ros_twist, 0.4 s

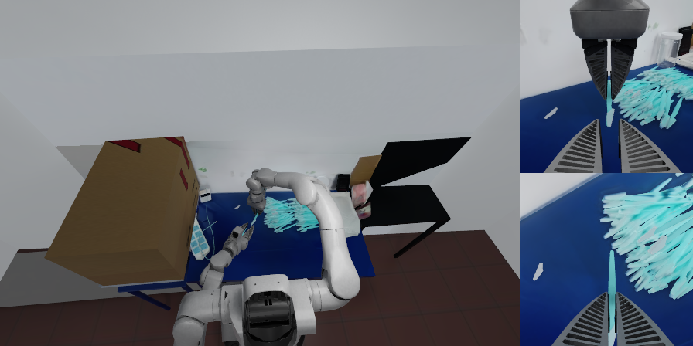R 524 -3 89, 1 0 -100, -50 -87 0, 9. L 437 49 102, 75 -43 -50, -50 -87 -1, 25. Camera -129 22 1303, 61 -4 -79, -8 -100 -1

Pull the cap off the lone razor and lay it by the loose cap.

right_twist: {linear: {x: 0.000, y: 0.000, z: 0.000}, angular: {x: 0.00, y: 0.00, z: 0.00}}
right_gripper: {position: 0.005}
left_twist: {linear: {x: 0.070, y: -0.047, z: -0.049}, angular: {x: -0.02, y: -0.01, z: -0.17}}
left_gripper: {position: 0.025}
